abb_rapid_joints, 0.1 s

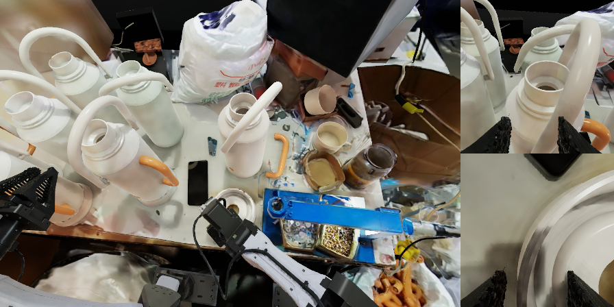R joints 56 92 48 -20 -2 6, 196 104 34, 22 38 -90, 77 -64 -8, 44. L joints 80 76 106 -81 70 48, 193 384 440, 96 5 -28, 6 -100 2, 35. Camera 102 11 781, 43 10 -90, 12 -99 -6
T_ROB_R: MoveAbsJ [55.7,91.9,48.1,-19.9,-2.1,6.2], vmax, fine, tool0;
T_ROB_R: g_MoveTo 44.1;
T_ROB_L: MoveAbsJ [80.4,76.3,106.0,-80.9,69.7,48.1], vmax, fine, tool0;
T_ROB_L: g_MoveTo 35.3;

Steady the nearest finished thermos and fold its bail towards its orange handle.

T_ROB_R: MoveAbsJ [55.6,91.4,48.7,-20.6,-1.9,6.3], vmax, fine, tool0;
T_ROB_R: g_MoveTo 44.9;
T_ROB_L: MoveAbsJ [80.4,76.3,106.0,-80.8,69.7,48.0], vmax, fine, tool0;
T_ROB_L: g_MoveTo 36.3;
